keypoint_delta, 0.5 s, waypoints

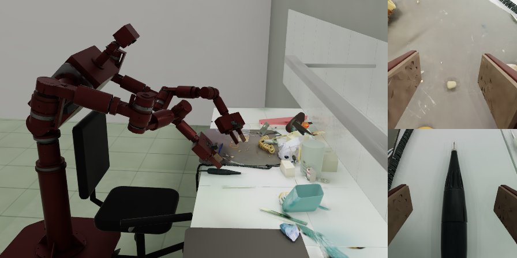R 110 745 1623, 70 71 -7, -10 0 -99, 66. L 228 745 1880, 45 70 -55, -78 0 -63, 41. Camera 807, 0 34 94, 100 0 0

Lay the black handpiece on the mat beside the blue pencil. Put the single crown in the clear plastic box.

R500526498499500489501500511 L497522497519500513489500492
